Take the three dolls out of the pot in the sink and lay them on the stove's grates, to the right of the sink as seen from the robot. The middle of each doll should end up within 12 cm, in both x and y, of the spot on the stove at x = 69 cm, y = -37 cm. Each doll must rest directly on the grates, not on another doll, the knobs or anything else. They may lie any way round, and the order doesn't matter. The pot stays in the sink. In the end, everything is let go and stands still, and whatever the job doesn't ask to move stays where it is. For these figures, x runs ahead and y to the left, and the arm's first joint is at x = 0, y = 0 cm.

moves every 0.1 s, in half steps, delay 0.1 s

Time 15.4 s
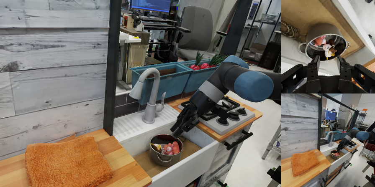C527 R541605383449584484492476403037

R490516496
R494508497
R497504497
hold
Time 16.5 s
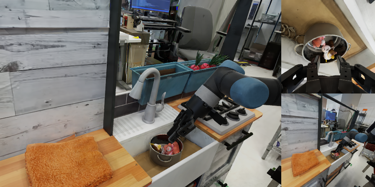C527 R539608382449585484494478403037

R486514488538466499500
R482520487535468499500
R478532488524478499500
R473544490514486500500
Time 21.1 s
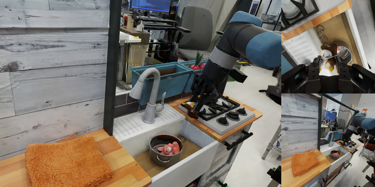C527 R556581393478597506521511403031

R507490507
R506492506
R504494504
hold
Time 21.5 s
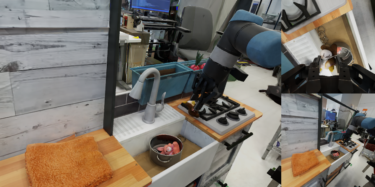C527 R557580394478597507521512403030

hold
hold
R500502497
R499504496
R497502497
R499502499
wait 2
R511502514506496492490
R521502530510494482490
R547502566526488461490
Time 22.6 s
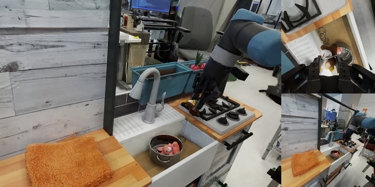C527 R557580395479597508521512403030

R569502597538484441490
R591500629551480423490
R605498649560478412490
R603500648560478409490
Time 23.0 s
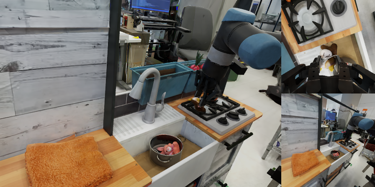C527 R565580405499598521531520407030

R596502638560478409490
R576522610544484433490
R558540583531490454490
R537550556517494475490
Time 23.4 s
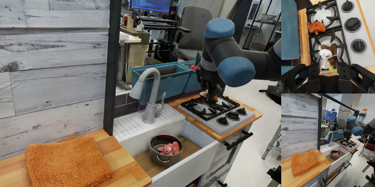C527 R577581422529585544547527416030

R522554534507496487490
R514550520503498494490
R508544511
R506532506501500499523
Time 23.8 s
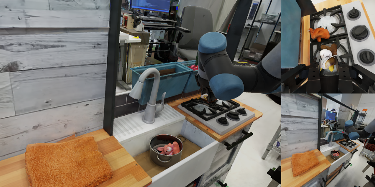C527 R580587427534580549551528419030

R504522504501500499523
R503514503501500499523
R503508503500500500523
R501506501500500500519
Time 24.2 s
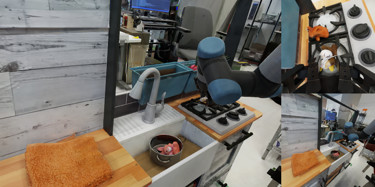C527 R580589427534580549552528419041

R501504501
hold
hold
hold
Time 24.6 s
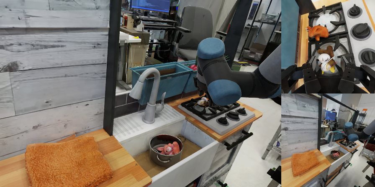C527 R580590427534580549552528419053

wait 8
R495484491
R489470483
R477442467
R465416456
R435426424500520511483
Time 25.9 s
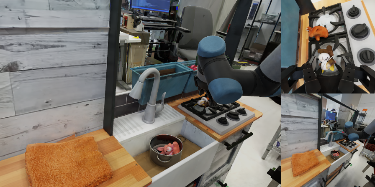C527 R580587426534580549552528419053

R409444396498538524483
R385470375497554534483
R371490360495564541490
R363504352495570544495
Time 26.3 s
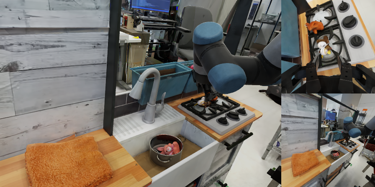C527 R570581415534583544539531413039

R359510347495572547500
R357512346495574547500
R357514346495574547500
R368524357495572547500
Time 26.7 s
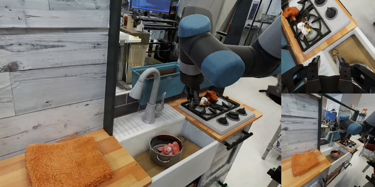C527 R554582398528590533505533406036

R381534370493570545500
R408556402495554535500
R433576431497536523500
R463592461498520513500
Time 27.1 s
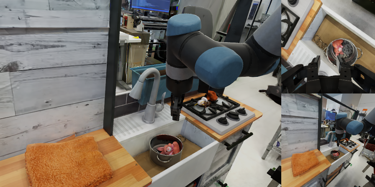C527 R539586383519595525473529408036

R483606483498510507500
R496606499
R503604506
R505588509
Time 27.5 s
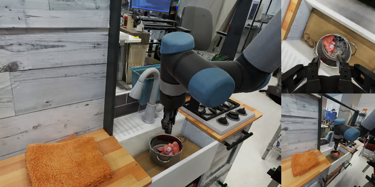C527 R536598380517596523466527410036

R505572509
R504548507
R503530506
R503516503
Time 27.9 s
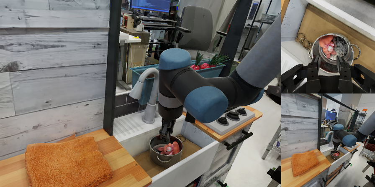C527 R537607381517596523466527410036

R501510501
R501506501
hold
hold
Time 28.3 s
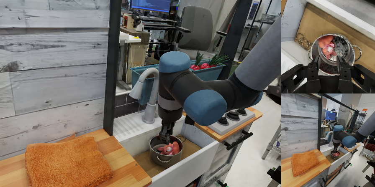C527 R537608381517596523466527410036

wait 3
R503510503
R506524506500502497500
R510540510
R512552513501504499500
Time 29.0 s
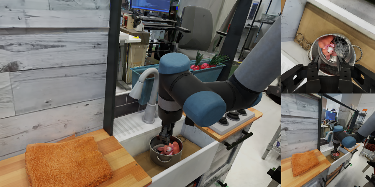C527 R537610381517596523465527410036

R514558514
R514560514501506499500
R514556514
R512550513
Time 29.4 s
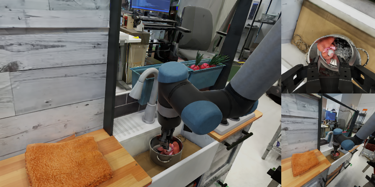C527 R539616383518596523464528411036

R510542510
R508536509
R506524506501500499464
R504516504501500499464
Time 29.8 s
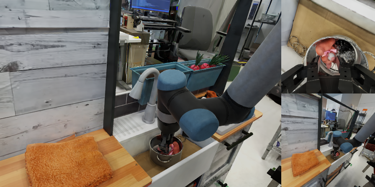C527 R540622384518596523463528411036

R504508501500500500464
R503504500
R503502500500500500476
R503502500500500500477
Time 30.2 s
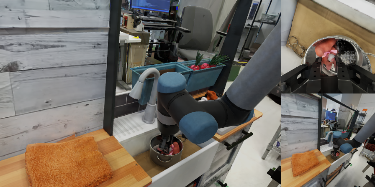C527 R540623385518596523463528411023

R500502500500500500477
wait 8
R493484496
R486468494
R478448491
R470430490
R470414490
R472400491
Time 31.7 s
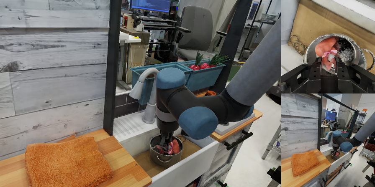C527 R538619384518596522463528411023

R480370494
R489342497
R518324516501504501490
R543314533503510503490
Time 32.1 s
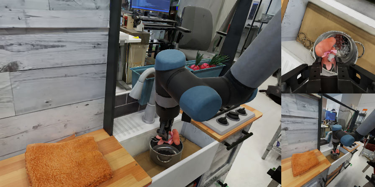C527 R536605383518596522463528411023

R574334554506516506490
R598356570507522507490
R602386571507522507490
R601408570507520507490
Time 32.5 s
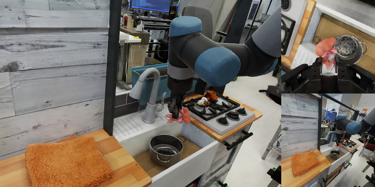C527 R543586389518596523458529414023

R581430555506516506490
R564448544504512504490
R543464528503508503490
R527476516503506503490
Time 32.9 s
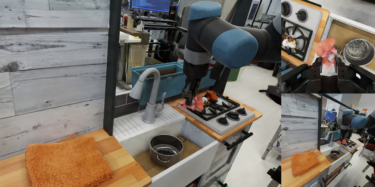C527 R553577396518596524451529418023

R514484509
R507488504
R504490501
R503492503
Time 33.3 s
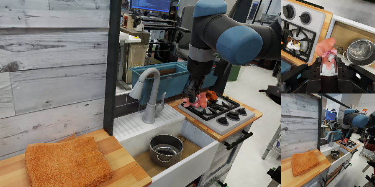C527 R556575397517596524449529419023

R501492501
R501494501
hold
hold
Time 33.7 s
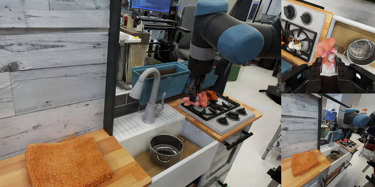C527 R556574398517596524449530419023

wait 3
R511502512
R525502523501504501490
R556502552501508504490
R581502575503514506490
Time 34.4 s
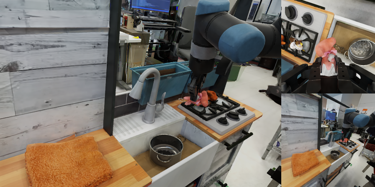C527 R557574399517595525448530420023

R608502601504518507490
R628502618504522507490
R639502630505524509490
R647504636505526509490
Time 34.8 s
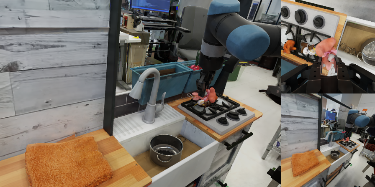C527 R569574410516595525442530424023

R650504639505526509490
R653504639507526510490
R654504640507526510490
R654504640507526510490
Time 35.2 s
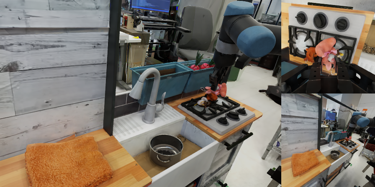C527 R586573426515595526433529432023

R647506633505524509490
R638508626505524509490
R614528604504520507490
R593546585503516506490
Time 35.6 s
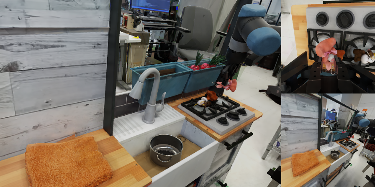C527 R604573442514595528425529440023

R564568558501510504490
R539586535500506503490
R522584517
R511576509
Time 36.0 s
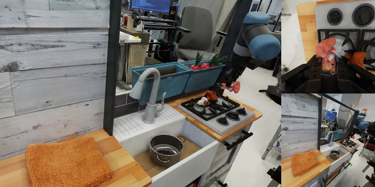C527 R613579451514595528422528444023

R506564503
R503552503
R501538501500500500522
R500526500500500500522
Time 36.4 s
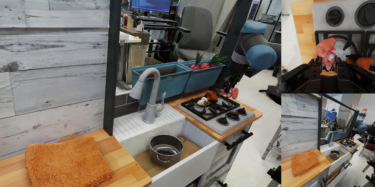C527 R614586451514595528421528445023

R500518500500500500522
R500512500500500500522
R500510500500500500518
R500508500
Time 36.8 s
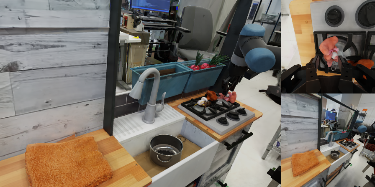C527 R614588451514595528421528445044

R500508500
R500506500
hold
hold
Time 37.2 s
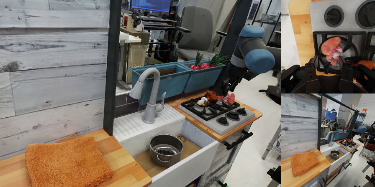C527 R614589451514595528421528445046

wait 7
R499482496
R496468490
R493442481
R489420474
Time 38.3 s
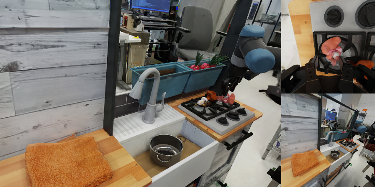C527 R614588451514595528421528445046

R491400462494500503500
R491388453489500505500
R494392450486500505500
R497400450484500507500
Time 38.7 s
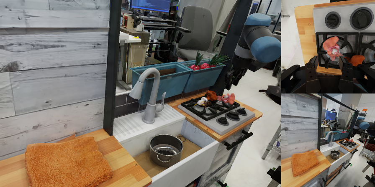C527 R613578447513596526421526444046

R498420458487500507500
R499436465489500505500
R500456475493500504500
R502472484
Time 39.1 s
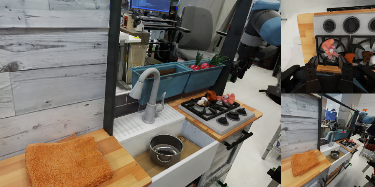C527 R613568442510597521421521443046

R500484492
R500490494
R500494497
R500496497
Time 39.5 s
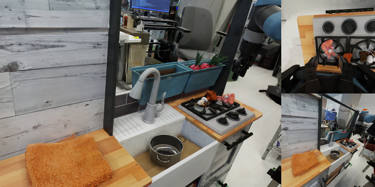C527 R613565441509598520420519443046

R500496497
hold
hold
hold
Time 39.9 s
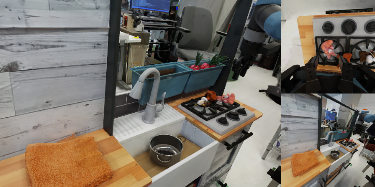C527 R613565441509598519420519443046

hold
hold
hold
hold
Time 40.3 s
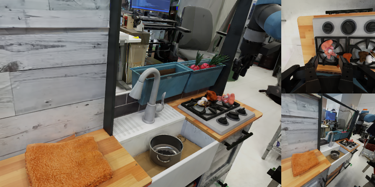C527 R613565441509598519420519443046

hold
hold
hold
hold
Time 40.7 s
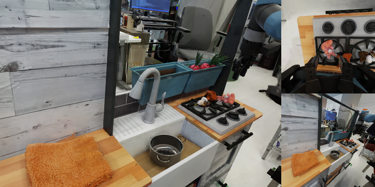C527 R613565441509598519420519443046

hold
hold
hold
hold
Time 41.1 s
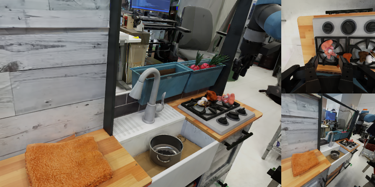C527 R613565441509598519420519443046

done
